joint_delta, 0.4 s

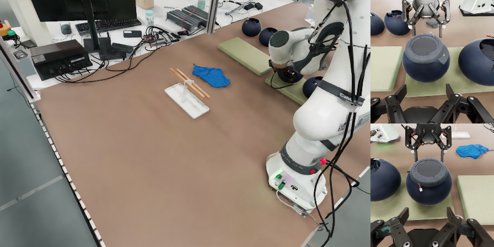R joints -21 40 67 -146 18 188 -78, 333 -68 94, -1 64 -77, 100 1 0, 88. L joints -15 15 -34 -140 -97 161 137, 331 103 95, -1 -65 -76, -100 0 1, 88. Camera -35 1135 764, 46 -46 -76, -63 -77 9

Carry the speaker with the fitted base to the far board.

R577543440537499532489499 L480569505546447533570499
